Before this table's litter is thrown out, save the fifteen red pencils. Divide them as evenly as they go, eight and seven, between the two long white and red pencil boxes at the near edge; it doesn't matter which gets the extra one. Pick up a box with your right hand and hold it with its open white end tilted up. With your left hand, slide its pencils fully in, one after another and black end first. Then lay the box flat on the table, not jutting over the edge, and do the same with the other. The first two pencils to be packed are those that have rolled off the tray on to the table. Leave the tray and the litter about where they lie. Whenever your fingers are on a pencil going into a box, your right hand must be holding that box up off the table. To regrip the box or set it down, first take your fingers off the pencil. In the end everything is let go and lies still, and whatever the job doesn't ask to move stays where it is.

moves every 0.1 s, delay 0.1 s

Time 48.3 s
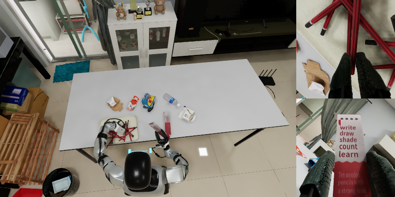C557 R517766354458450576573432496042e551759292 L441790371515590542443542429005e429735310

L500493499499500501506
L500486499
L508467501506503499500
L515451503514505497500
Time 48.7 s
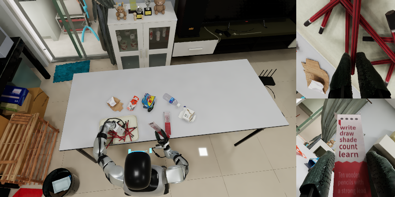C557 R517766354458450576573432496042e551759292 L440787370513590541442540429005e428733309

L529437505526509495500
L542432506535513494500
L547428506541516494500
L547426506543516495500
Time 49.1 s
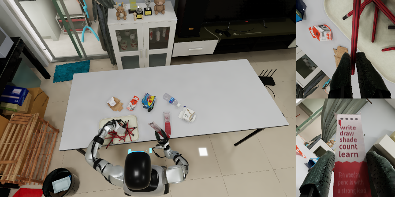C557 R517766354458450576573432496042e551759292 L447769372521574563438560450005e420729302

L545424506543515494500
L542423505544515494500
L539423504544514495500
L537423503544514495500e505511507
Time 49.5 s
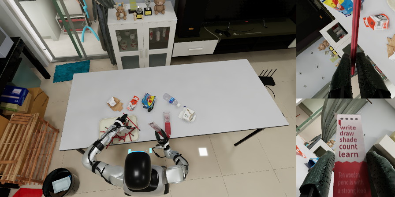C557 R517766354458450576573432496042e551759292 L464743375541530586437578503005e418729298

L536432501540512496500e509515512
L533440499536510496500
L524463496526505497500
L517485495515502498500
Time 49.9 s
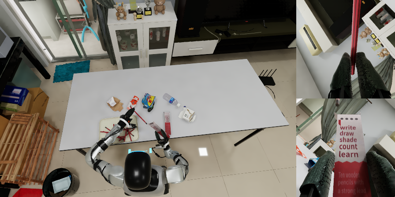C557 R517766354458450576573432496042e551759292 L477725376554494584443571541005e420733301

L508494496508500499500
L505495497504501500500
L500495498
L500495498
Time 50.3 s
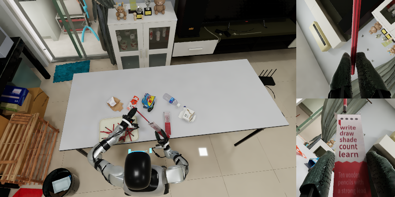C557 R517766354458450576573432496042e551759292 L479725375554490584443569545005e422735302

L501494498
L501495498
L500495499
L500495499
L500497500
